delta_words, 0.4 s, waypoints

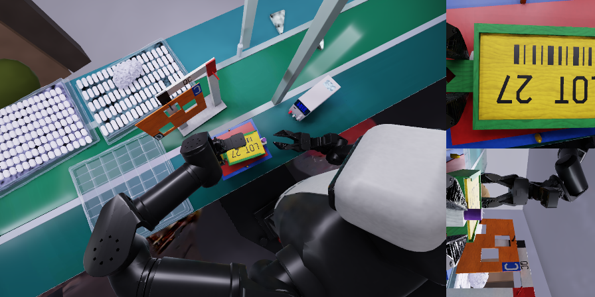R 235 771 194, -96 -26 7, 7 -1 100, 30. L -11 795 121, 19 98 7, 32 0 -95, 38. Camera 927, 0 98 19, 100 0 0

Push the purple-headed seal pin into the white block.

R up 3 tipaway 0 open 1 L up 62 tipaway 0 close 38
